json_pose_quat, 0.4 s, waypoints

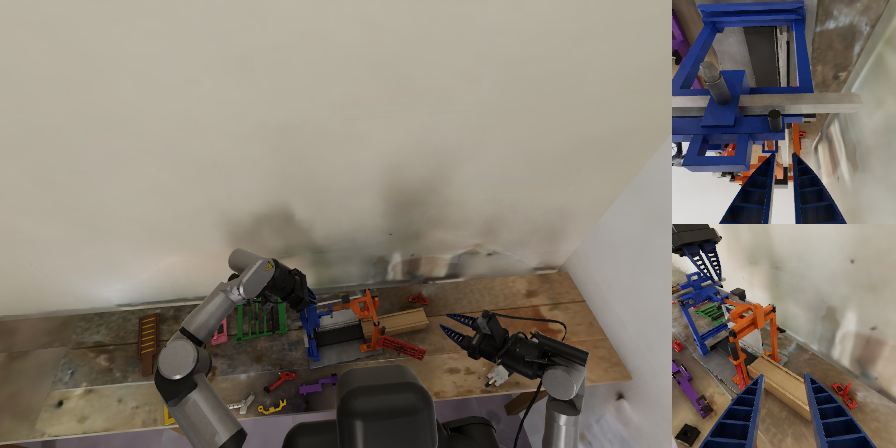R 328 -282 270, 67 67 -32, 71 -71 0, 34. L 457 89 235, 5 -50 -86, 99 11 0, 14. Camera -65 41 1203, 65 -4 -76, -9 -100 -3
{"right": {"position": [0.328, -0.282, 0.270], "rotation": [0.223, -0.751, -0.311, -0.538], "gripper": 0.034}, "left": {"position": [0.457, 0.089, 0.235], "rotation": [0.195, 0.644, 0.719, -0.175], "gripper": 0.014}}

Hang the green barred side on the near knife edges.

{"right": {"rotation": [0.222, -0.751, -0.310, -0.539], "gripper": 0.035}, "left": {"position": [0.465, 0.097, 0.254], "rotation": [0.232, 0.466, 0.809, -0.274], "gripper": 0.031}}
